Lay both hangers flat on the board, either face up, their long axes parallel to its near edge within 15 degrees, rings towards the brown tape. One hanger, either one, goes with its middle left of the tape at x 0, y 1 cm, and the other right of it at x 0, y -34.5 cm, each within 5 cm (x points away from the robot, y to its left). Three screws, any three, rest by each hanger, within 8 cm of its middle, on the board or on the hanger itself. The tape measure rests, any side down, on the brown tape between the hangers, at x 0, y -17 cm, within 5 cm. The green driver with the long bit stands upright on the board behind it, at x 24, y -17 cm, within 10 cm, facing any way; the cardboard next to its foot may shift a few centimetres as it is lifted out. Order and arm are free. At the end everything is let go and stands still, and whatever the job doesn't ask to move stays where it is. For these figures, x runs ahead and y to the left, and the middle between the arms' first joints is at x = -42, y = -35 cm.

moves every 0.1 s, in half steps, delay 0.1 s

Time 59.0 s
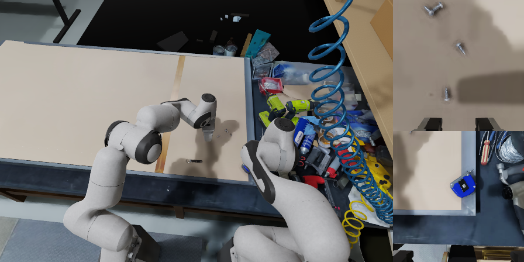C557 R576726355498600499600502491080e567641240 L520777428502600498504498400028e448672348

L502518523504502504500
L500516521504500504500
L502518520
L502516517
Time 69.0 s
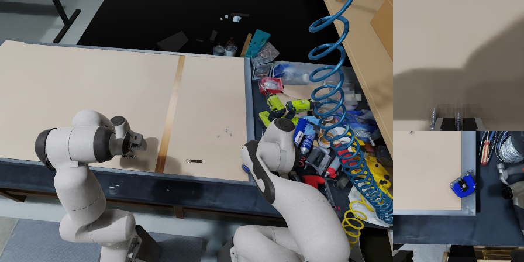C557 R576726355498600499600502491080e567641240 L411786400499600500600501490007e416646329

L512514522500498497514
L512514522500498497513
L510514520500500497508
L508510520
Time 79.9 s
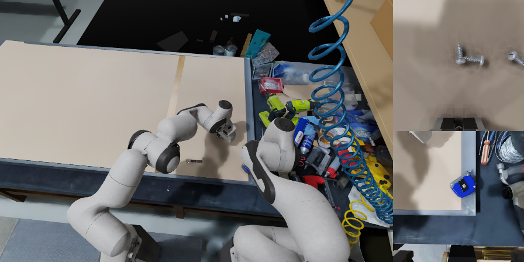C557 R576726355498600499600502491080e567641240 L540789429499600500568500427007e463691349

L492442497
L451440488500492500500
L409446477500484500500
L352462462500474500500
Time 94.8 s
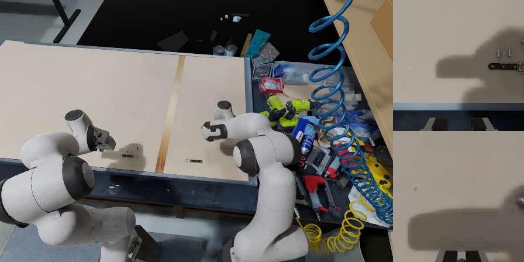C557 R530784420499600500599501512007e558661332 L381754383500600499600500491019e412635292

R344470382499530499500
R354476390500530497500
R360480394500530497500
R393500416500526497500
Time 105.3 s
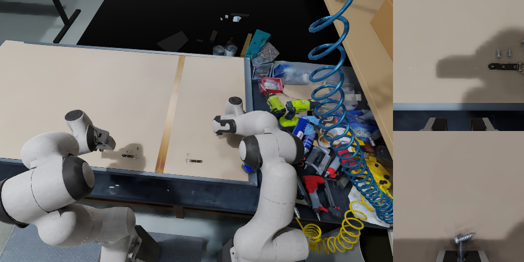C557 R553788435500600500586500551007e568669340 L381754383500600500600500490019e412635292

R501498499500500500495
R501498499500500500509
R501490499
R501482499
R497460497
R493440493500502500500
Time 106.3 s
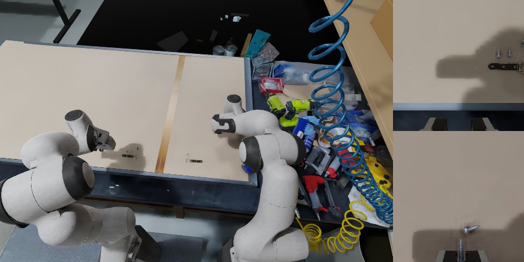C557 R547781432500600501590499543007e564664335 L381754383500600500600500490019e412635292

R365488382496544501500
R365490379499546501500
R371490379500548503500
R374488382500548503500
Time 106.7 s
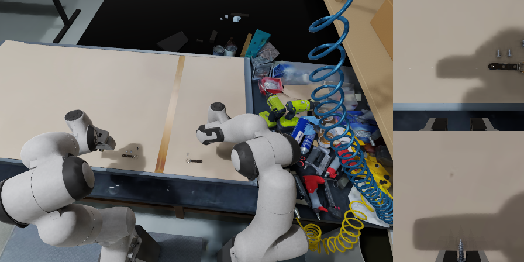C557 R525781415502600500598498522007e556658328 L381754383500600500600500490019e412635292

R378492387500548503500
R380496393498548504500
R408514416498538504500
R433534439498530504500
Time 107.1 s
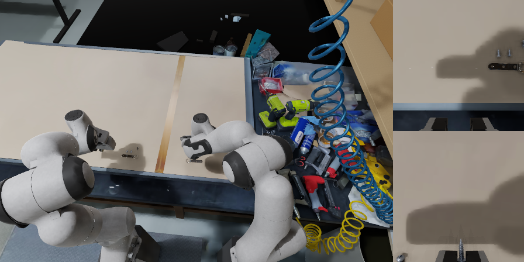C557 R506782398502600500600498499007e548654322 L381754383500600500600500490019e412635292

R468536467498518504500
R488534490498512504500
R497528503498506504500
R497520508498506504500
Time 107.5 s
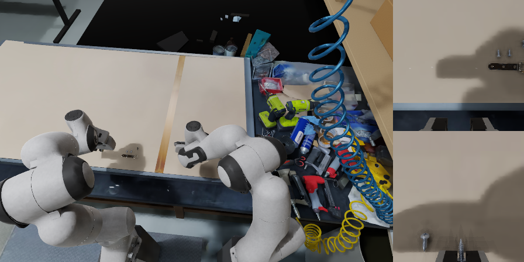C557 R503786393502600500600498492007e545655321 L381754383500600500600500490019e412635292

R493516507
R491512505
R488510505
R488510505
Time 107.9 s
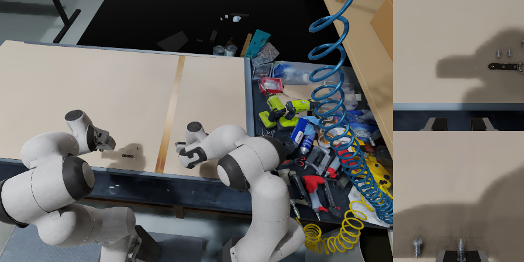C557 R503787394502600501600498492007e545655322 L381754383500600500600500490019e412635292

R488508505498502504514
R488510505498502504512
R490510504498502504511
R490508504497502503508
R491506505499500501508
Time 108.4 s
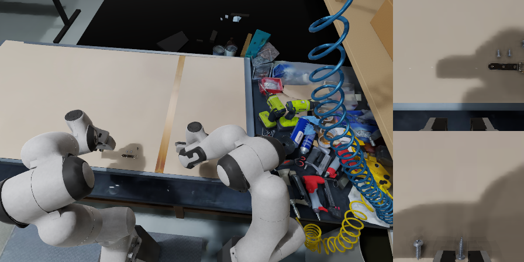C557 R503788393501600500599499490010e544656322 L381754383500600500600500490019e412635292

R493502507499498501508
R495500507499496501508
R497500506500496500508
R500498503500498500508
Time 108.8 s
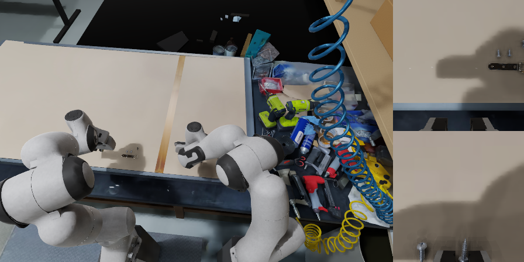C557 R502788394500600500600500490010e544656323 L381754383500600500600500490019e412635292

R501498499500498500508
R501498499499500499508
R503498497499500499508
R503498497499500499508
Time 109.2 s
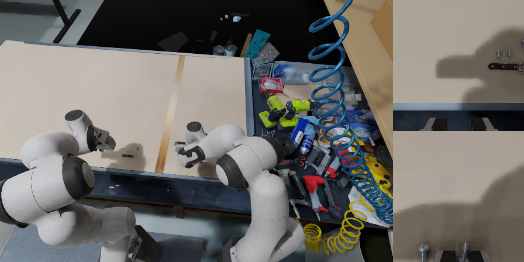C557 R501788394500600500600500491010e544656323 L381754383500600500600500490019e412635292

R503498497499500499508
R503498497499500499508
R501498499500500500508
R501490499500500500508
R501482499500500500508
R507456505500502500508
R512432508500504500508
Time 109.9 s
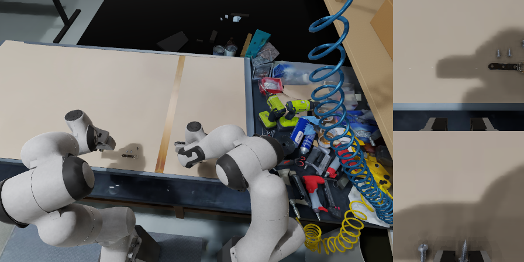C557 R501788395500600500600500491010e545656322 L381754383500600500600500490019e412635292

R544428533500512500517
R572436556500522500517
R605456583501530501514
R627478601500536503509
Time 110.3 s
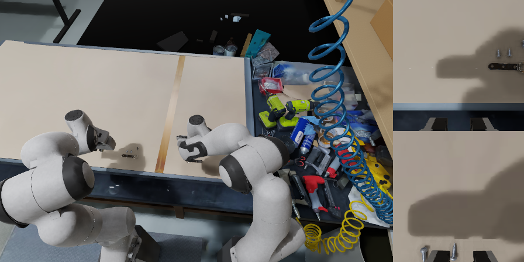C557 R509779401501600500598499482019e548654321 L381754383500600500600500490019e412635292

R634494611499540501509
R632502615499540501509
R625510619499540501509
R619514622499542501509
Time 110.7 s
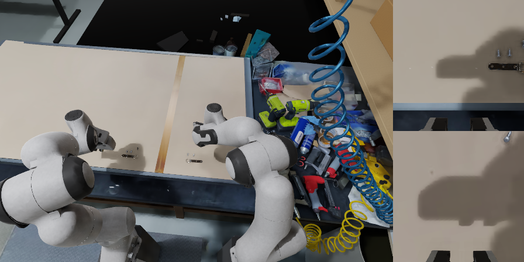C557 R530776417501600500593499463019e553656325 L381754383500600500600500490019e412635292

R611514618499540501509
R604514614499538501509
R574512587500530503509
R548512562501524501509
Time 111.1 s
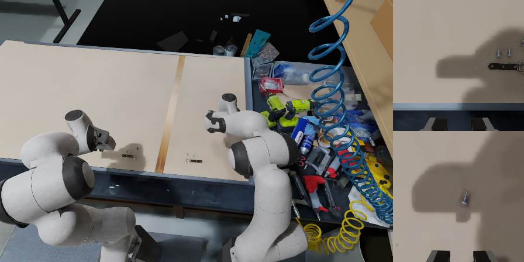C557 R547777433500600500586500448019e557662332 L381754383500600500600500490019e412635292

R520510536500516500509
R505506517500512500509
R497504508499510501509
R498502504500508500509
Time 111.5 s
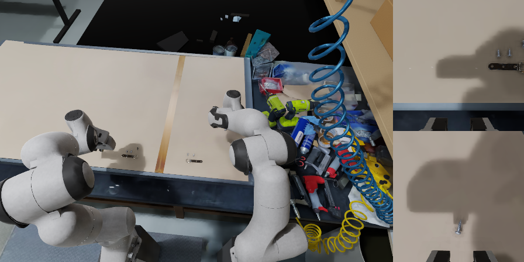C557 R550778437500600500583500445019e558665336 L381754383500600500600500490019e412635292

R498502504500508500509
R498502504500508500509
R498502504500506500509
R500502503500504500509
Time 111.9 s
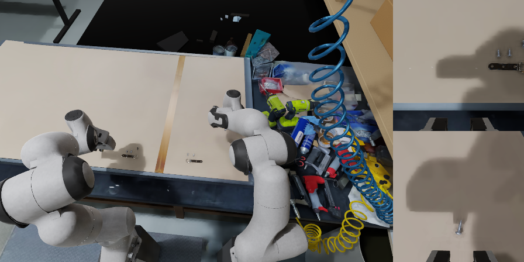C557 R550778437500600500582500443019e558665336 L381754383500600500600500490019e412635292

R500502503500502500509
R501502501500500500509
R500500500500500500509
R501500499500500500509
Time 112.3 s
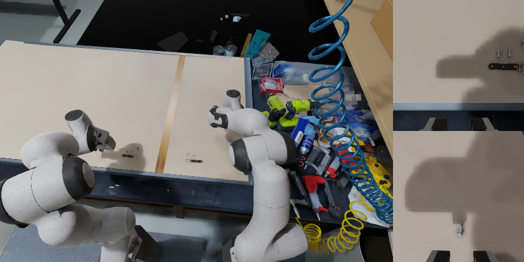C557 R549778437500600500581500442019e558666336 L381754383500600500600500490019e412635292

R501498499500500500509
R504504502500506500509
R504508504500512500509
R505518509500522500509
R508526515500530500509
R509534516500530500509
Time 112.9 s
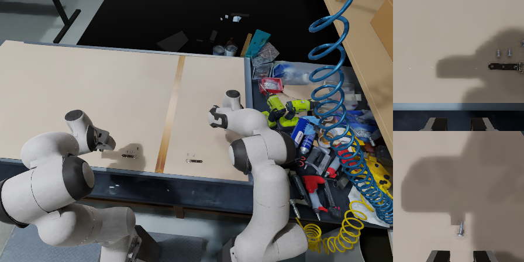C557 R550779438500600499576500435019e558667337 L381754383500600500600500490019e412635292

R509538516500524500509
R506530513501516501509
R504526510503510500509
R502520509503506500509
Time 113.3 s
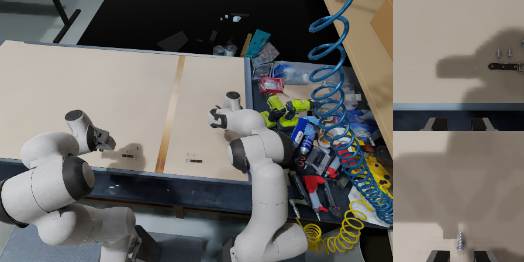C557 R550785439500600498569499427019e558670339 L381754383500600500600500490019e412635292

R503518506504502499509
R503516506504502499509
R502514509506502500509
R502514509506500500509
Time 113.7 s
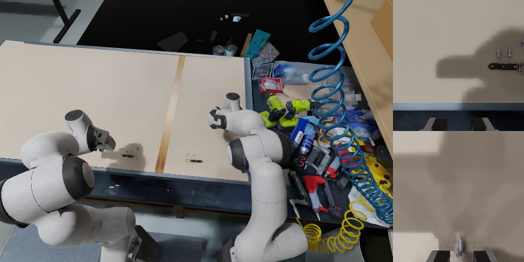C557 R550787439500600497568498427019e557672340 L381754383500600500600500490019e412635292

R501510507506500500509
R503506506506500500509
R501504504506500500509
R503502503506500500509
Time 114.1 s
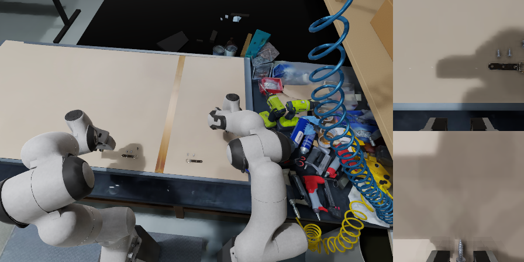C557 R551788439500600498568498427019e557672341 L381754383500600500600500490019e412635292

R503502503
R503502503
R503502503506500500496
R504502504
R504502502503500500495
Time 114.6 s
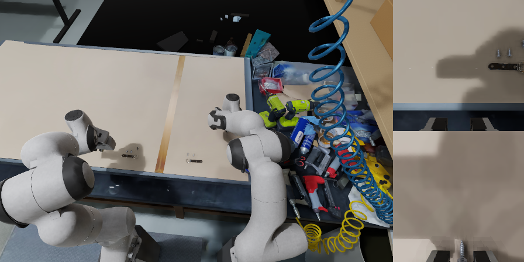C557 R551788439499600499568500426019e557672341 L381754383500600500600500490019e412635292

R504502499501500499509
R503502497501498499496
R500500497500498500495
R499500496500498500495
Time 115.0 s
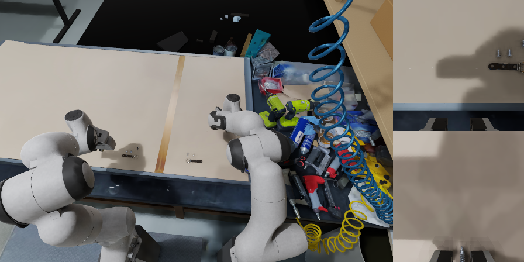C557 R551788440500600500567500426009e557673341 L381754383500600500600500490019e412635292

hold
R501498499500498500495
R501498499500498500495
R501498499500500500495
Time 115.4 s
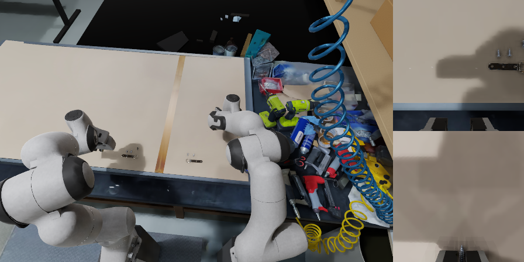C557 R551789440500600500568500426007e557673341 L381754383500600500600500490019e412635292

R500498500500500500495
R500498500500500500495
R500498500500500500509
R500490500
R500482500
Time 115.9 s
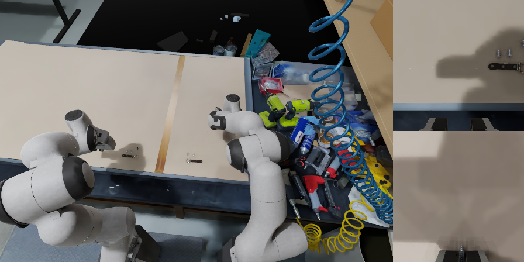C557 R551789440500600500568500426007e557672341 L381754383500600500600500490019e412635292

R496460496
R492440491500496500500
R465442459497482500500
R440450422497468500500
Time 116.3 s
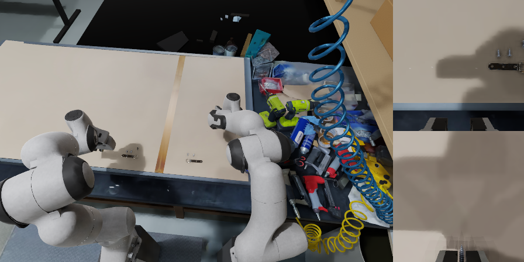C557 R550784440499600502569502428007e556669338 L381754383500600500600500490019e412635292

R405468378496452498500
R381480349496442498500
R370486334499434496500
R371488328500430494500
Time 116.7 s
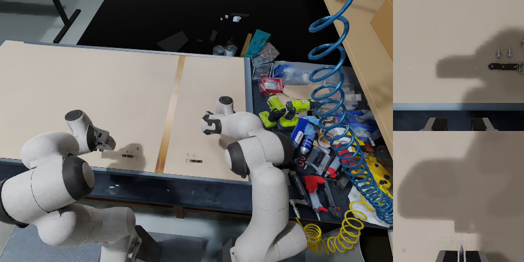C557 R533781423498600499585502448007e553661331 L381754383500600500600500490019e412635292

R377490333502428496500
R384494340502430496500
R414512376502444496500
R442528410503458497500
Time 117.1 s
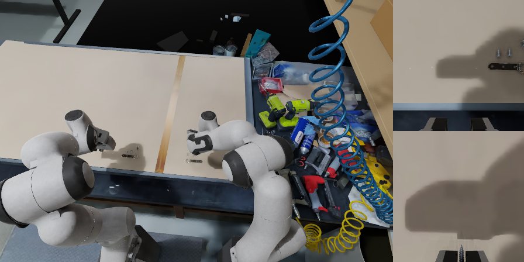C557 R513782399498600498598501479007e549654322 L381754383500600500600500490019e412635292

R475532452503474497500
R495530483503484497500
R504520502502490496500
R502514509502494496500
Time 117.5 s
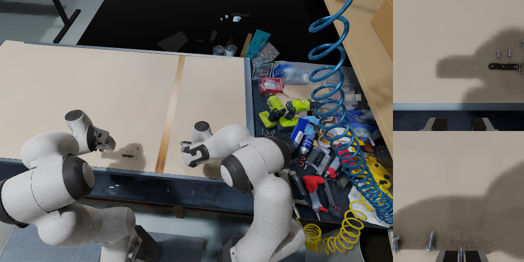C557 R509786392498600498599501488007e547653320 L381754383500600500600500490019e412635292

R501512510503494497500
R501510513503496497500
R501510513503496497500
R501510510502496496500
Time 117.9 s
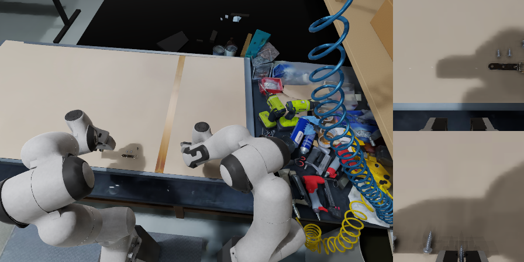C557 R509787392498600499599502489007e547653320 L381754383500600500600500490019e412635292

R501508510502496496514
R501508510502496496513
R499508511503496497511
R499506511503498497508
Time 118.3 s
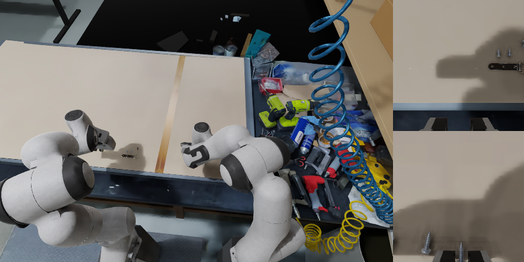C557 R510787392499600499600501491010e547654321 L381754383500600500600500490019e412635292

R499506511501500499508
R498502510500502500508
R497500508500502500508
R496500504500502500508
